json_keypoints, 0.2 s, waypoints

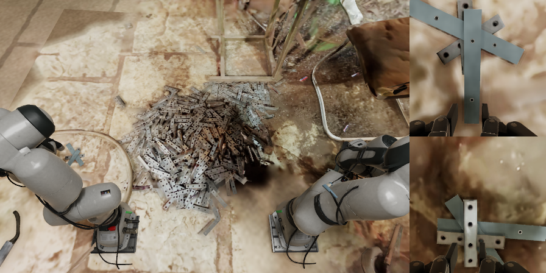R 212 -712 60, 0 0 -100, 89 -45 0, 30. L 244 756 55, 0 0 -100, -42 -91 0, 33. Camera -155 -16 1214, 44 1 -90, 0 -100 -1
{"right": {"points": [212.1, -711.9, 180.3, 189.7, -700.9, 60.3, 234.4, -723.3, 60.4]}, "left": {"points": [243.7, 756.5, 175.1, 232.3, 732.3, 55.2, 254.7, 780.2, 55.1]}}

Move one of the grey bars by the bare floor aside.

{"right": {"points": [212.4, -712.1, 173.2, 190.6, -700.5, 53.2, 235.2, -723.0, 53.3]}, "left": {"points": [244.4, 756.7, 172.4, 233.2, 732.3, 52.4, 255.7, 780.6, 52.3]}}
